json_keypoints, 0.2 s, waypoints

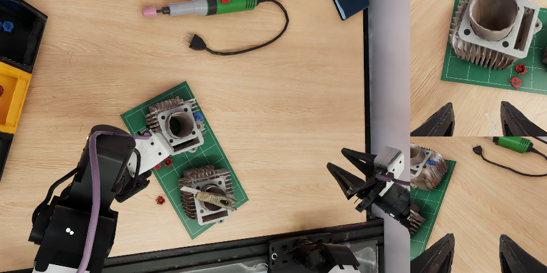R 255 -253 220, 60 48 -64, 63 -78 1, 41. L 283 140 126, 32 -45 -83, -81 -59 2, 40. Camera 306 207 714, 0 -33 -94, -2 -94 33
{"right": {"points": [182.6, -310.3, 296.8, 235.4, -229.1, 219.6, 274.1, -276.6, 220.4]}, "left": {"points": [245.2, 194.7, 226.1, 259.0, 122.6, 126.5, 307.2, 157.8, 125.6]}}

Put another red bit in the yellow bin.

{"right": {"points": [182.7, -310.3, 296.8, 235.0, -228.7, 219.5, 274.3, -277.0, 220.3]}, "left": {"points": [227.6, 180.0, 199.0, 242.3, 106.2, 100.9, 290.7, 141.2, 100.0]}}
